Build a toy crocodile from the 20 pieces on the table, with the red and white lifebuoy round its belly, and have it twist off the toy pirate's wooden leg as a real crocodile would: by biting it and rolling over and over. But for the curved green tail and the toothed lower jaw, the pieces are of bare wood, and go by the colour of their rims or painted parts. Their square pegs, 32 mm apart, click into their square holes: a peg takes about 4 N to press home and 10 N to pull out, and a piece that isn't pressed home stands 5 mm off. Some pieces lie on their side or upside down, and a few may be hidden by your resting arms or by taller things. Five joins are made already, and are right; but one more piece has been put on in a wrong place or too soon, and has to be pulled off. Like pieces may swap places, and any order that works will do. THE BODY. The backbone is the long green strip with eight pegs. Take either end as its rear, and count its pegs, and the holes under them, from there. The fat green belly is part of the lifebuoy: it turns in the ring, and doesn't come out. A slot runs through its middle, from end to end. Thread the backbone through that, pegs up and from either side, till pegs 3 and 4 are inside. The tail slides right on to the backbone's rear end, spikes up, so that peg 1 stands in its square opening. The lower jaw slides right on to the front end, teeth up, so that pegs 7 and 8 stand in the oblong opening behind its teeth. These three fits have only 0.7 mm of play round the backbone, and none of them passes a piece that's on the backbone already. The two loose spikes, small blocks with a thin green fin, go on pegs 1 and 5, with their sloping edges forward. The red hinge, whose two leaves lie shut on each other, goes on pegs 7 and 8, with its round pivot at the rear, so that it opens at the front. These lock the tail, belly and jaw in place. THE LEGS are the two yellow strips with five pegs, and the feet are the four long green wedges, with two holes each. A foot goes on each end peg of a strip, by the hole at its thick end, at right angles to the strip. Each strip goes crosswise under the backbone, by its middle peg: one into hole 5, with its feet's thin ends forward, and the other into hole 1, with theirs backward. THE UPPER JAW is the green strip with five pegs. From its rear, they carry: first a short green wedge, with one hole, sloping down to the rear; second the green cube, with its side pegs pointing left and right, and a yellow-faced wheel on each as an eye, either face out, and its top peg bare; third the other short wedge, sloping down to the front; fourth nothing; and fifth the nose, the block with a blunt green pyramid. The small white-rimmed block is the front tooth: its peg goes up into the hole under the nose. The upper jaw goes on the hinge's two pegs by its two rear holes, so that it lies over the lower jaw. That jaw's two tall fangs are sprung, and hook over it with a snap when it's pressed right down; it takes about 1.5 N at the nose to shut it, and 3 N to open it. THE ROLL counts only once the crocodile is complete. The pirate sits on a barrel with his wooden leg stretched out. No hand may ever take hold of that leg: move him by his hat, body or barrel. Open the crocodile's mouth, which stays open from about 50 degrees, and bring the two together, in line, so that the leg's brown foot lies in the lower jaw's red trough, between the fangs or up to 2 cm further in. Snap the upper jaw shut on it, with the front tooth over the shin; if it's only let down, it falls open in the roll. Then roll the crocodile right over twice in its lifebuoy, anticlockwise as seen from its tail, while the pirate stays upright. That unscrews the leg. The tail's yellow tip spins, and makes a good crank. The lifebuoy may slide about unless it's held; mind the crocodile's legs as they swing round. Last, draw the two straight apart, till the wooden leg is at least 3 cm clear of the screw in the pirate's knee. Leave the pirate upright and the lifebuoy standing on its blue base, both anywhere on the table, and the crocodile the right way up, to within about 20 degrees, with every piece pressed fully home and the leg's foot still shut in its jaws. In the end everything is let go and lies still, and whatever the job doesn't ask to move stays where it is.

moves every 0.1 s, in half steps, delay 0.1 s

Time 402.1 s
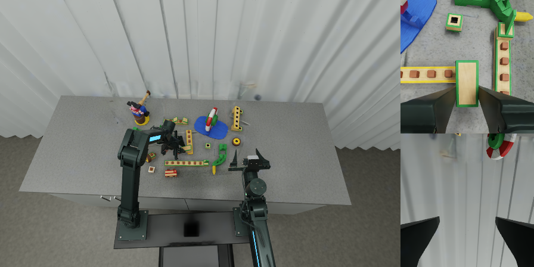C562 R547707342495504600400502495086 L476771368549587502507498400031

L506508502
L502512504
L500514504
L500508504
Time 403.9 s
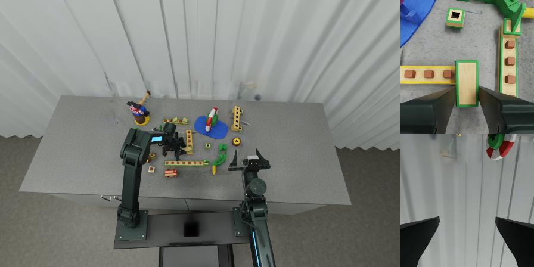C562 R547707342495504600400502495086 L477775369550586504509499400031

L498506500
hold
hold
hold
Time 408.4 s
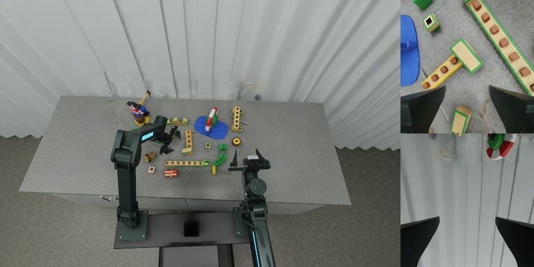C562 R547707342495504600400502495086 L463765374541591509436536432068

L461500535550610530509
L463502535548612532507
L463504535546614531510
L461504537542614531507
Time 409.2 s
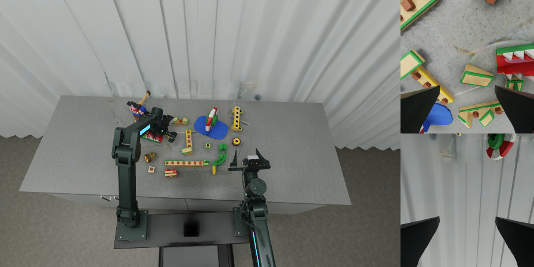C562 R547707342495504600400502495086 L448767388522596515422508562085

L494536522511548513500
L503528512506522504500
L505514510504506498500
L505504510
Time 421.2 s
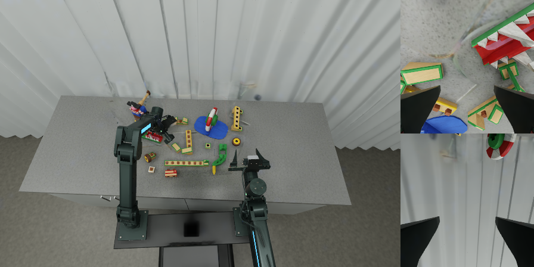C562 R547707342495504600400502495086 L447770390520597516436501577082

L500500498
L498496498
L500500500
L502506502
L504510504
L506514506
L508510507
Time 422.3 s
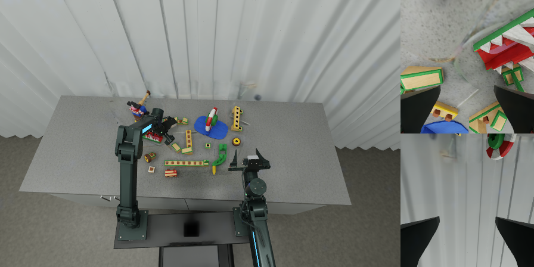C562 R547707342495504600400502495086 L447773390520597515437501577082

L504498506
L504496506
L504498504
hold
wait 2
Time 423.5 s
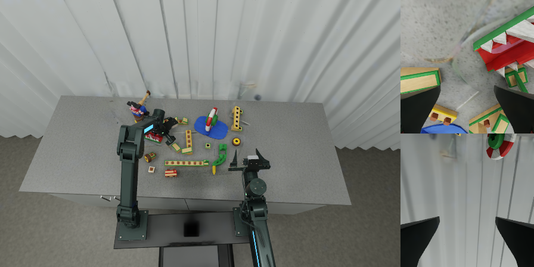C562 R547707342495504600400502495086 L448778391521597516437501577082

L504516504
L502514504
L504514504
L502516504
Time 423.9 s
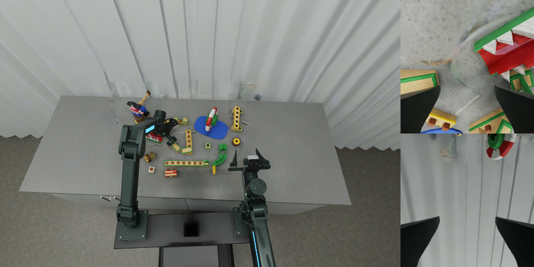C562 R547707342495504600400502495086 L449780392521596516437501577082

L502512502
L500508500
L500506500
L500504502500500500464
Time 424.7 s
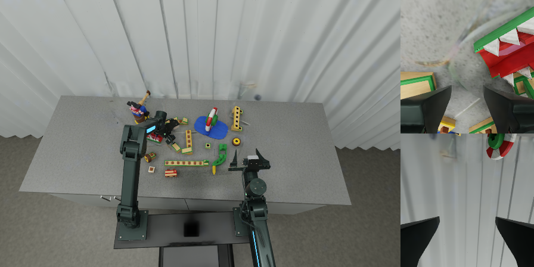C562 R547707342495504600400502495086 L449782392521596516437501578047

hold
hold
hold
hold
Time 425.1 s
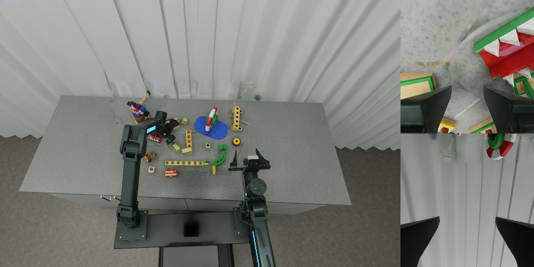C562 R547707342495504600400502495086 L449782392520597516437500577047

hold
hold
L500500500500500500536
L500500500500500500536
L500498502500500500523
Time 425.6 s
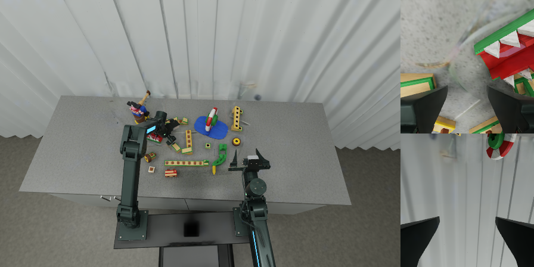C562 R547707342495504600400502495086 L449783392520597516437500577078

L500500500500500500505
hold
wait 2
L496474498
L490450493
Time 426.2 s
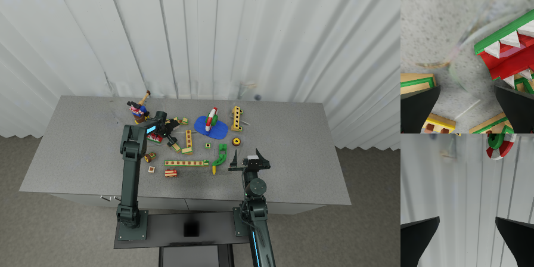C562 R547707342495504600400502495086 L449782392520597516437500577082

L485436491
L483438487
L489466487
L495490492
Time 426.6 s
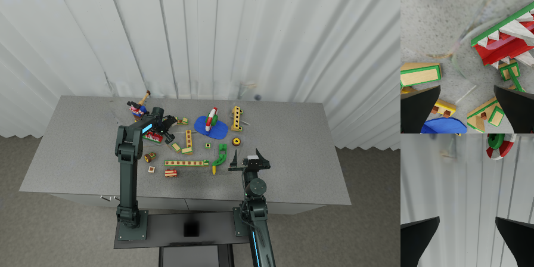C562 R547707342495504600400502495086 L447770391520596517436499577082

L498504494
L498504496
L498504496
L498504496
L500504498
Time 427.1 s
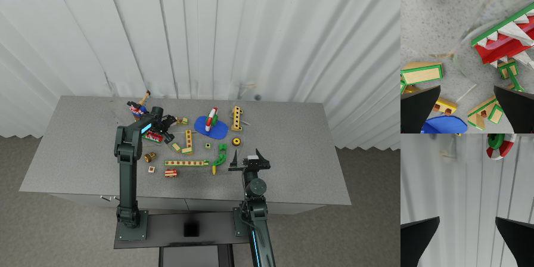C562 R547707342495504600400502495086 L447770390520597517436500577082

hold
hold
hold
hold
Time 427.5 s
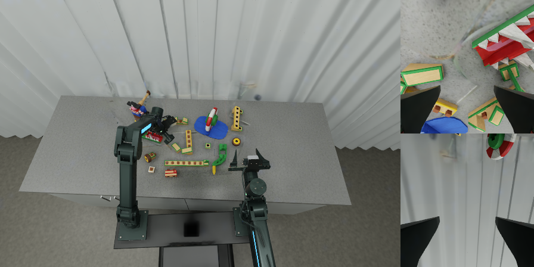C562 R547707342495504600400502495086 L447771390520597516436501577082

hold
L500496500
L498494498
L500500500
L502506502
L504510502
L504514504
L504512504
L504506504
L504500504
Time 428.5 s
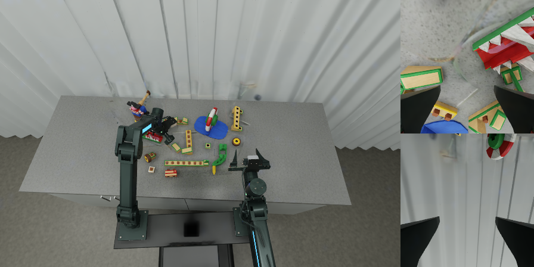C562 R547707342495504600400502495086 L447773390520597515436501577082

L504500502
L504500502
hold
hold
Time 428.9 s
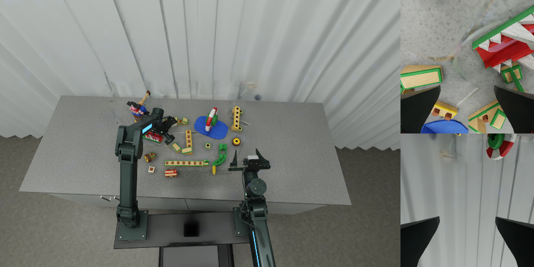C562 R547707342495504600400502495086 L447773390520597516437500577082

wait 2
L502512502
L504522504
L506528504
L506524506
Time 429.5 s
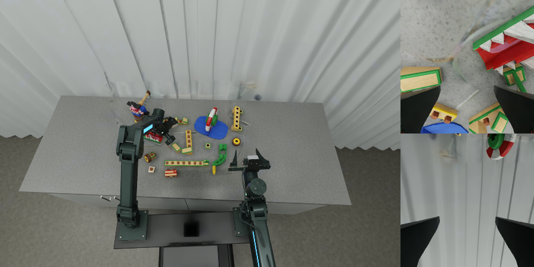C562 R547707342495504600400502495086 L448776391520597516437501578082

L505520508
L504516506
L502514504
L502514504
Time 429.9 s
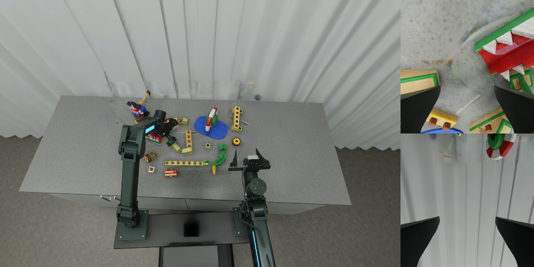C562 R547707342495504600400502495086 L449780391520597516437501578082

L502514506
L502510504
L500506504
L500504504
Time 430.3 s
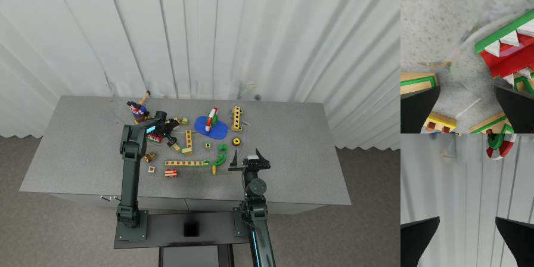C562 R547707342495504600400502495086 L449782392520597516437501578082

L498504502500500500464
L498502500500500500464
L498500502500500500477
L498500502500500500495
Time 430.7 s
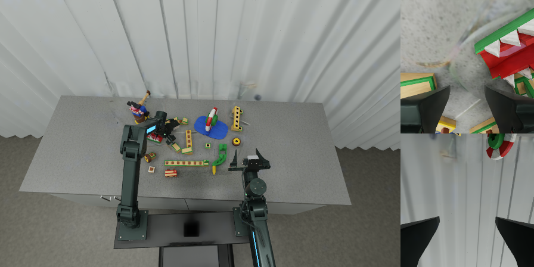C562 R547707342495504600400502495086 L449782392521597516437501578048

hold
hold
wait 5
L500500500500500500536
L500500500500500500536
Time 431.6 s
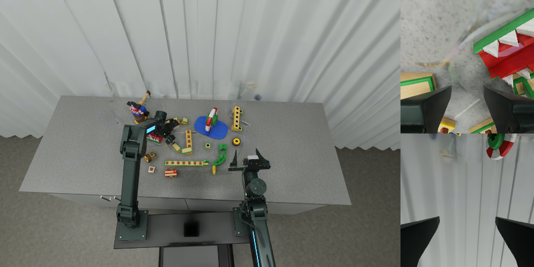C562 R547707342495504600400502495086 L449782392520597516437501577053

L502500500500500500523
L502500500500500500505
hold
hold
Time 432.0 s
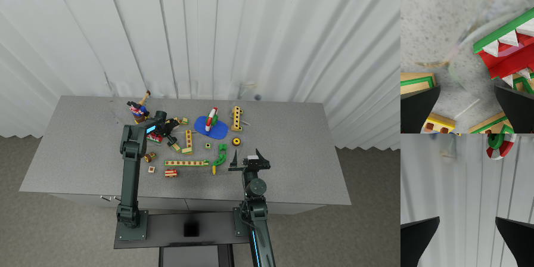C562 R547707342495504600400502495086 L449782392520597516437501577082

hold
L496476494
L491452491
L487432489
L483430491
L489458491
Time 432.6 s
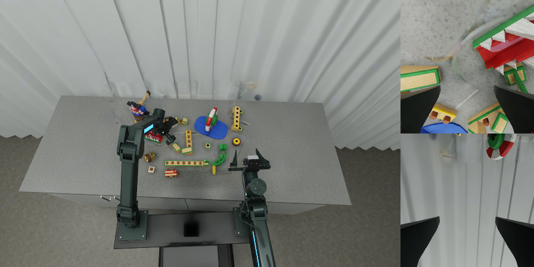C562 R547707342495504600400502495086 L447772391520597516436500577082

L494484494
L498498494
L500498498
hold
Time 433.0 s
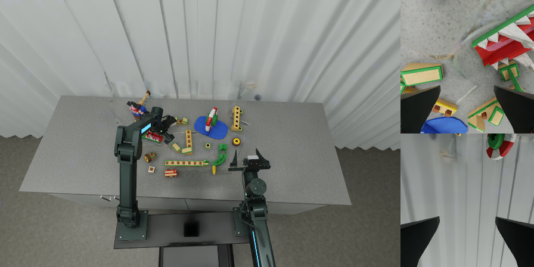C562 R547707342495504600400502495086 L447771390520597516436501577082

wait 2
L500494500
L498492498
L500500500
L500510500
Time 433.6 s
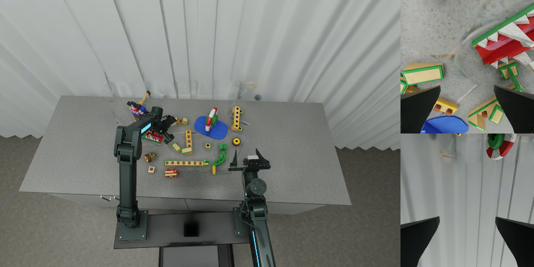C562 R547707342495504600400502495086 L447770390521597516437501578082

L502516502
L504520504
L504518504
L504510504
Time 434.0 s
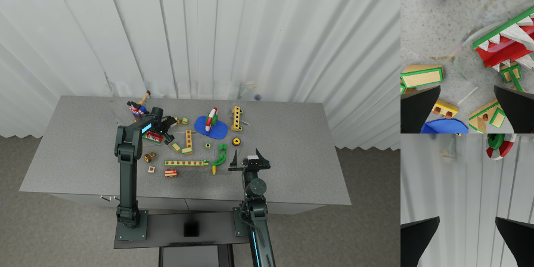C562 R547707342495504600400502495086 L447772390520597515437501578082

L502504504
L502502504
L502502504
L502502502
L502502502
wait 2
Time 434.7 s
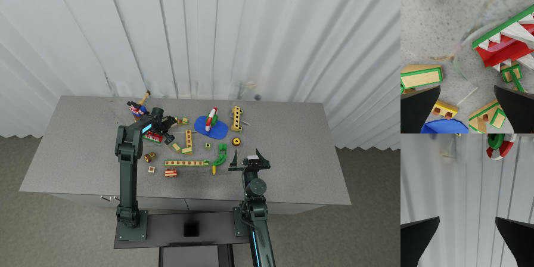C562 R547707342495504600400502495086 L447772390521597516437501578082

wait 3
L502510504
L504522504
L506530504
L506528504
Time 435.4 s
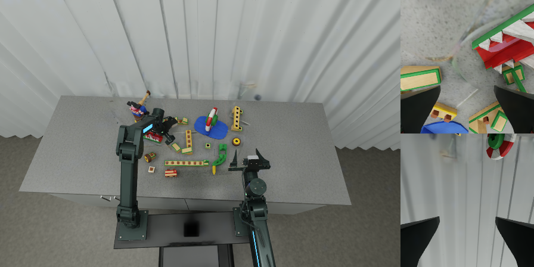C562 R547707342495504600400502495086 L448776391521597515437501578082

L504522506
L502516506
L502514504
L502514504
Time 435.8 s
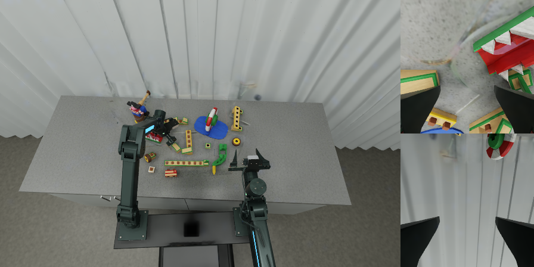C562 R547707342495504600400502495086 L449780392521597516437501578082

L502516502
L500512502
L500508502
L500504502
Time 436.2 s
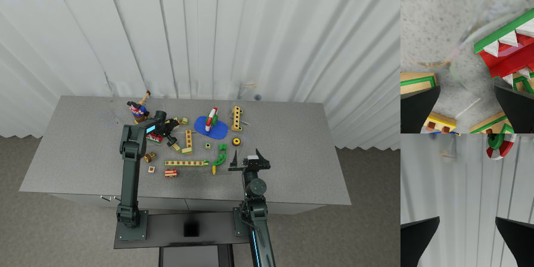C562 R547707342495504600400502495086 L449782392521597516437501578082

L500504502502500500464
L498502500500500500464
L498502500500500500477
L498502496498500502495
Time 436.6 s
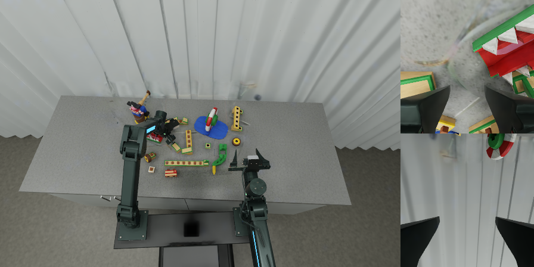C562 R547707342495504600400502495086 L449782393521596517437500578048

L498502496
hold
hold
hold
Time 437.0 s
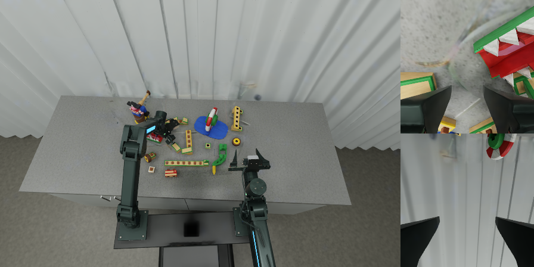C562 R547707342495504600400502495086 L449782392521596516437501578047

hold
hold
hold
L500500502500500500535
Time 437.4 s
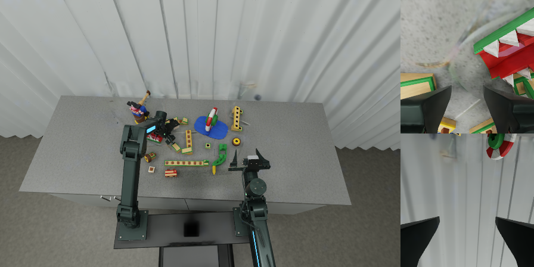C562 R547707342495504600400502495086 L449782392520597516437501578047

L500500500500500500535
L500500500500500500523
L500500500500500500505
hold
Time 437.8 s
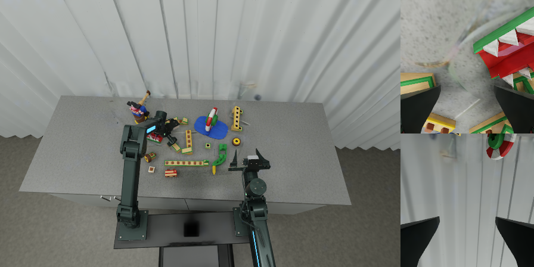C562 R547707342495504600400502495086 L449782392520597516437501578082

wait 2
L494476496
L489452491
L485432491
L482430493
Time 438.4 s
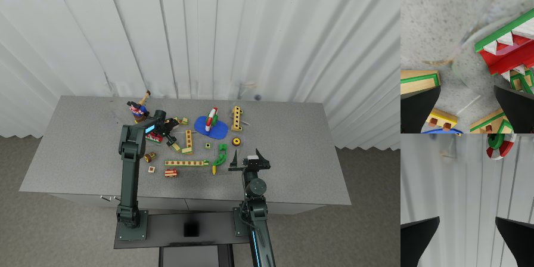C562 R547707342495504600400502495086 L448777391520597515437501578082

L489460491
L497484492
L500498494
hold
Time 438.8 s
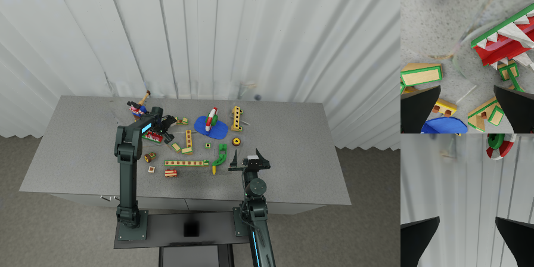C562 R547707342495504600400502495086 L446771390520597516437501577082

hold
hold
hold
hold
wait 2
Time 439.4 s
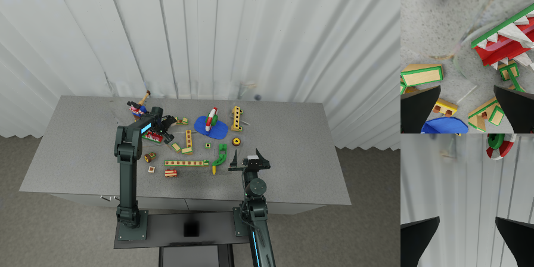C562 R547707342495504600400502495086 L447770390520597516437501578082

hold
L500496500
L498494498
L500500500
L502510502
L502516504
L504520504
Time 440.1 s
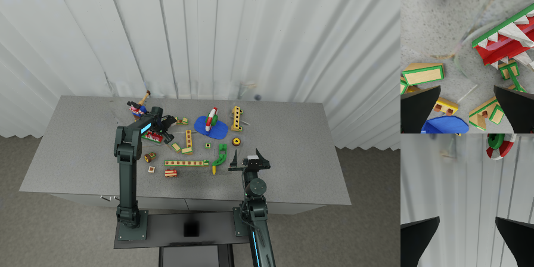C562 R547707342495504600400502495086 L447770390520597516437501578082

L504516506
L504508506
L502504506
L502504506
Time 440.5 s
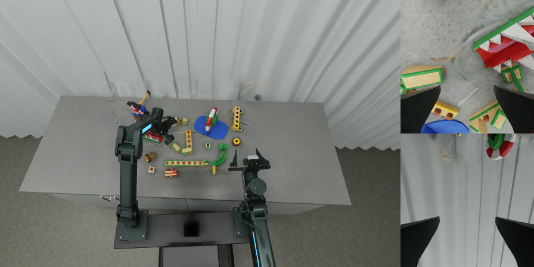C562 R547707342495504600400502495086 L447772390520597515437501578082

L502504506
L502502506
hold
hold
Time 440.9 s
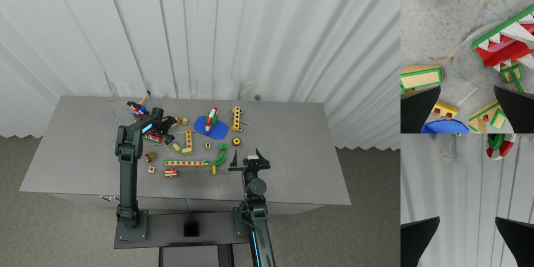C562 R547707342495504600400502495086 L447773391520597515437501578082

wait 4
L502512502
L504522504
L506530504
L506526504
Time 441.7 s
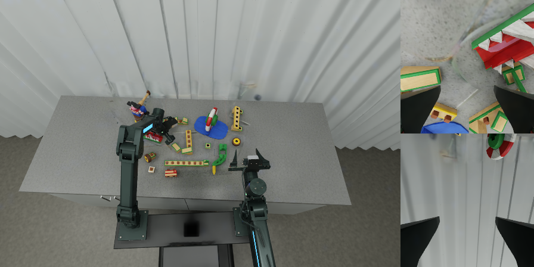C562 R547707342495504600400502495086 L448775391521597515438501578082

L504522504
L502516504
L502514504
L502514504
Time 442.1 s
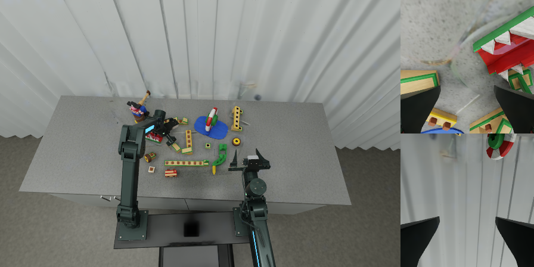C562 R547707342495504600400502495086 L449780392521597515438501578082

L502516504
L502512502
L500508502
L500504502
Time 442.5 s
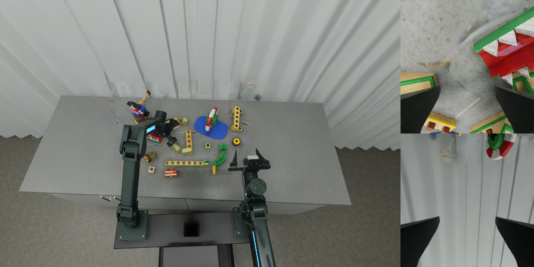C562 R547707342495504600400502495086 L449782392521597515438501578082

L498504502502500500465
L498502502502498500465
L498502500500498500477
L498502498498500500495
